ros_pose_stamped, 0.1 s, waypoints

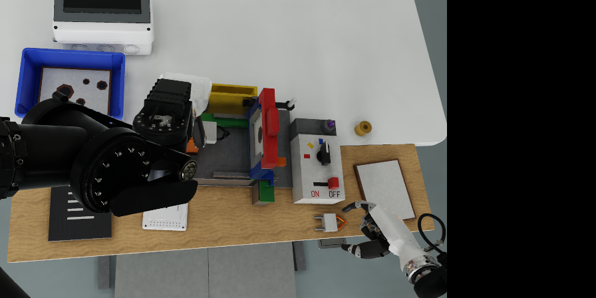R 213 -174 45, 13 85 -50, 99 -14 2, 64, tips -116 102 153, -126 183 162, -106 114 121, -122 112 104, -143 110 95. L 383 123 177, -15 -53 -83, 99 -10 -12, 48, tips 47 104 187, 50 186 197, 52 125 145, 71 129 131, 93 133 126. Camera 153 203 774, 29 -17 -94, -4 -98 17
right_pose: {position: {x: 0.2133, y: -0.1738, z: 0.0449}, orientation: {x: -0.650, y: -0.573, z: -0.384, w: 0.319}}
right_gripper: {position: 0.0642}
right_thumb: {thumb_x: -0.1157, thumb_y: 0.1022, thumb_z: 0.1527}
right_index: {index_x: -0.1259, index_y: 0.1834, index_z: 0.1619}
right_middle: {middle_x: -0.1063, middle_y: 0.1141, middle_z: 0.1210}
right_ring: {ring_x: -0.1221, ring_y: 0.1121, ring_z: 0.1042}
right_little: {little_x: -0.1435, little_y: 0.1101, little_z: 0.0954}
left_pose: {position: {x: 0.3830, y: 0.1232, z: 0.1770}, orientation: {x: 0.699, y: 0.653, z: -0.249, w: 0.149}}
left_gripper: {position: 0.0484}
left_thumb: {thumb_x: 0.0474, thumb_y: 0.1040, thumb_z: 0.1867}
left_index: {index_x: 0.0504, index_y: 0.1859, index_z: 0.1969}
left_middle: {middle_x: 0.0523, middle_y: 0.1247, middle_z: 0.1446}
left_ring: {ring_x: 0.0706, ring_y: 0.1295, ring_z: 0.1312}
left_little: {little_x: 0.0927, little_y: 0.1332, little_z: 0.1258}

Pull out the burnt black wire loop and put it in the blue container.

right_pose: {position: {x: 0.2132, y: -0.1739, z: 0.0448}, orientation: {x: -0.651, y: -0.572, z: -0.384, w: 0.319}}
right_gripper: {position: 0.0682}
right_thumb: {thumb_x: -0.1153, thumb_y: 0.1035, thumb_z: 0.1527}
right_index: {index_x: -0.1260, index_y: 0.1818, index_z: 0.1624}
right_ring: {ring_x: -0.1220, ring_y: 0.1121, ring_z: 0.1042}
left_pose: {position: {x: 0.3821, y: 0.1180, z: 0.1664}, orientation: {x: 0.700, y: 0.653, z: -0.248, w: 0.151}}
left_gripper: {position: 0.0544}
left_thumb: {thumb_x: 0.0474, thumb_y: 0.1042, thumb_z: 0.1867}
left_index: {index_x: 0.0504, index_y: 0.1856, index_z: 0.1970}
